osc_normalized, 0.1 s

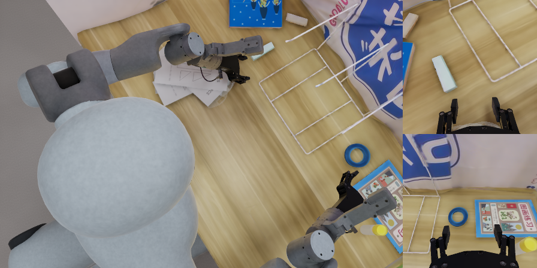R 466 -219 199, 82 13 -56, 15 -99 -1, 71. L 395 214 45, 60 -23 -77, -36 -93 0, 54. Camera 108 -74 1235, 8 14 -99, 88 -47 0

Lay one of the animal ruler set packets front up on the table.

[0.000, 0.000, 0.000, 0.000, 0.000, 0.000, -1.00, -0.003, 0.003, -0.018, 0.000, 0.000, 0.000, -0.52]
